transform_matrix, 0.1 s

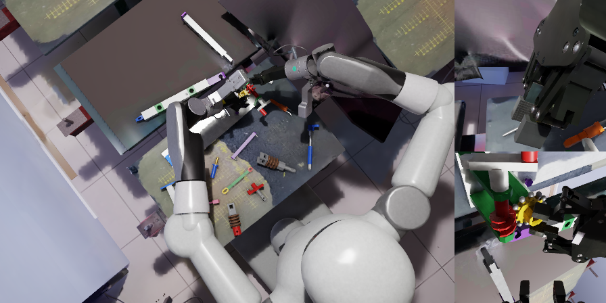R 520 -204 155, 45 50 -74, -6 84 53, 21. L 520 -153 82, -8 -72 -69, -100 9 3, 19. Camera 329 67 1302, 6 -5 -100, -63 -77 0
right matrix: -0.889 -0.061 0.453 0.520 0.197 0.843 0.500 -0.204 -0.413 0.534 -0.738 0.155; gripper: 0.021
left matrix: -0.042 -0.996 -0.084 0.520 -0.692 0.090 -0.716 -0.153 0.720 0.028 -0.693 0.082; gripper: 0.019

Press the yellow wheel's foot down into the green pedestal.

right matrix: -0.889 -0.060 0.454 0.520 0.199 0.843 0.500 -0.204 -0.412 0.535 -0.737 0.155; gripper: 0.020
left gripper: 0.032
